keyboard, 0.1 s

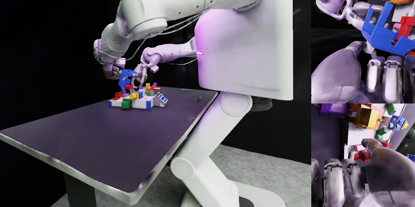R -108 160 1012, 7 84 -53, 70 -42 -58, 33, tips -40 -74 200, -37 -114 198, -18 -75 99, 1 -78 90, 19 -87 80. L -196 62 928, 54 32 77, -64 76 14, 19, tips -43 82 195, -41 110 196, -17 75 101, 3 76 93, 21 82 84. Camera 243, 0 26 97, 100 0 0

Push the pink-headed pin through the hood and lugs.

R> z2 L> d1 r1 x6
